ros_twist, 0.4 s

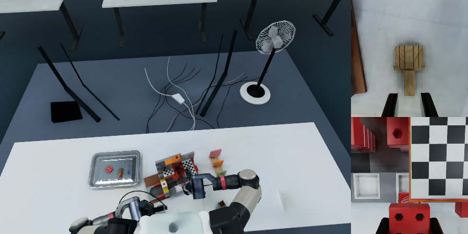R 282 -121 87, 25 6 -97, 26 -96 0, 40. L 150 127 54, 5 -26 -96, -98 -17 0, 26. Camera -96 -14 1426, 57 -3 -82, -8 -100 -2

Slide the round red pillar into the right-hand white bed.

right_twist: {linear: {x: 0.004, y: 0.000, z: -0.008}, angular: {x: 0.00, y: 0.00, z: 0.00}}
right_gripper: {position: 0.000}
left_twist: {linear: {x: 0.000, y: 0.000, z: 0.000}, angular: {x: 0.00, y: 0.00, z: 0.00}}
left_gripper: {position: 0.027}
